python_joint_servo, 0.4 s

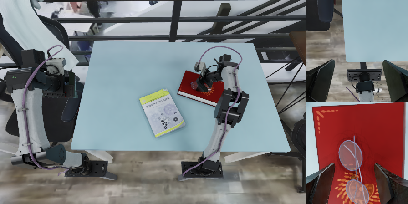R joints -13 129 111 -62 -41 -76, 474 -320 78, 27 61 -74, 92 -40 0, 71. L joints 11 85 109 -88 6 10, 269 341 300, 45 -2 -89, -1 -100 1, 87. Camera -97 -36 957, 46 0 -89, 1 -100 1
right.servo_j([-0.221, 2.255, 1.938, -1.086, -0.717, -1.320])
right.gripper.move(0.071)
left.servo_j([0.190, 1.482, 1.905, -1.537, 0.103, 0.177])
left.gripper.move(0.087)

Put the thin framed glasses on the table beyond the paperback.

right.servo_j([-0.224, 2.270, 1.931, -1.079, -0.704, -1.306])
right.gripper.move(0.070)
